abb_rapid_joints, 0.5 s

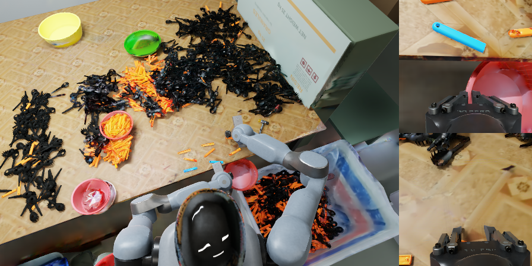R joints 7 57 -65 70 107 -28 33, 664 -158 11, 50 9 -86, 16 -99 -1, 41. L joints 28 -82 44 -83 -103 -1 -69, 429 -118 -68, 40 -15 -91, 24 -93 26, 8. Camera -40 9 1293, 48 1 -87, -2 -100 -2
T_ROB_R: MoveAbsJ [7.0,57.2,-64.6,69.9,106.5,-27.9,33.0], vmax, fine, tool0;
T_ROB_R: g_MoveTo 40.7;
T_ROB_L: MoveAbsJ [27.7,-81.7,43.8,-83.0,-102.8,-0.6,-69.1], vmax, fine, tool0;
T_ROB_L: g_MoveTo 7.7;

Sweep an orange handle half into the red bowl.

T_ROB_R: MoveAbsJ [6.7,55.5,-64.9,72.0,106.9,-27.3,34.3], vmax, fine, tool0;
T_ROB_R: g_MoveTo 40.3;
T_ROB_L: MoveAbsJ [27.2,-81.5,44.3,-83.0,-103.0,-0.9,-68.9], vmax, fine, tool0;
T_ROB_L: g_MoveTo 0.0;
